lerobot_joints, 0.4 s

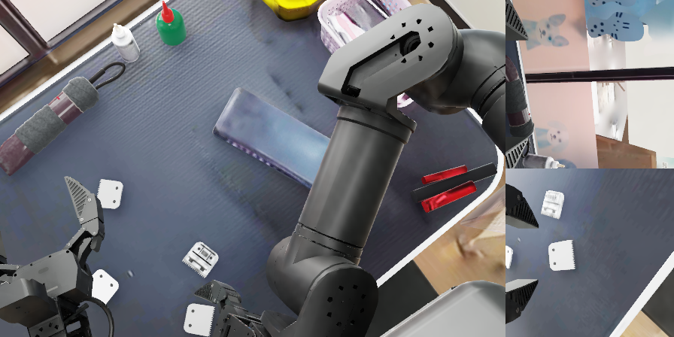R joints -75 -9 115 -124 58 2 80, 205 141 72, 38 30 -88, -62 78 1, 65. L joints 23 11 7 -133 10 30 -8, 478 228 165, 95 -15 -26, -16 -99 0, 108. Camera 203 43 960, 16 -10 -98, -55 -83 0
{"right_j1.pos": -74.9, "right_j2.pos": -8.8, "right_j3.pos": 115.2, "right_j4.pos": -124.3, "right_j5.pos": 57.8, "right_j6.pos": 2.0, "right_j7.pos": 80.4, "right_grip.pos": 61, "left_j1.pos": 22.9, "left_j2.pos": 10.5, "left_j3.pos": 6.8, "left_j4.pos": -133.4, "left_j5.pos": 10.1, "left_j6.pos": 30.0, "left_j7.pos": -7.8, "left_grip.pos": 100}

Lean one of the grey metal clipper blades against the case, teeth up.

{"right_j1.pos": -71.8, "right_j2.pos": -13.4, "right_j3.pos": 119.2, "right_j4.pos": -126.8, "right_j5.pos": 74.8, "right_j6.pos": -1.6, "right_j7.pos": 76.0, "right_grip.pos": 60, "left_j1.pos": 22.9, "left_j2.pos": 10.5, "left_j3.pos": 6.8, "left_j4.pos": -133.4, "left_j5.pos": 10.1, "left_j6.pos": 30.0, "left_j7.pos": -7.8, "left_grip.pos": 100}
